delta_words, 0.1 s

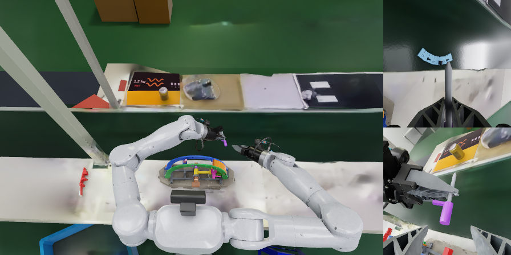R 201 1014 523, -67 43 60, 70 64 32, 39. L 147 1044 585, 74 66 14, 65 -75 9, 5. Camera 1317, -2 85 53, 100 2 0

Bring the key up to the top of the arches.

R tipaway 0 open 1 L right 2 up 3 tipaway 2 ccw 2 close 5
